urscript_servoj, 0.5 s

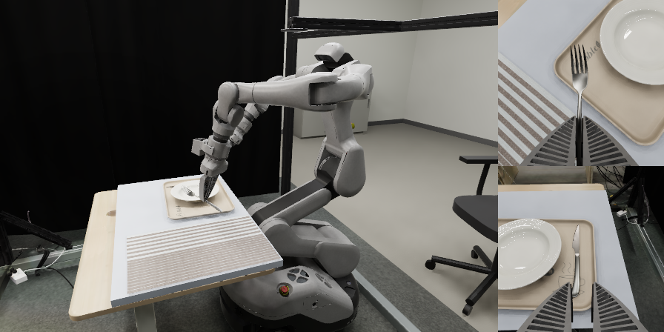R joints -116 -80 30 -149 116 -25 -63, 424 -264 122, 64 -2 -77, -3 -100 0, 27. L joints -20 45 93 -97 -86 69 0, 569 113 107, 23 -21 -95, -79 -61 -5, 6. Camera 777 1157 611, -32 -88 -34, -94 34 0
servoj([-2.0173, -1.3969, 0.5188, -2.5964, 2.0172, -0.4355, -1.1065]) # right
rq_move(197) # right
servoj([-0.3497, 0.7841, 1.6258, -1.6879, -1.5074, 1.2070, -0.0005]) # left
rq_move(242) # left

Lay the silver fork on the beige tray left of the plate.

rq_move(195) # right
servoj([-0.3589, 0.5605, 1.7183, -1.3969, -2.5016, 1.0385, 0.8805]) # left
rq_move(255) # left
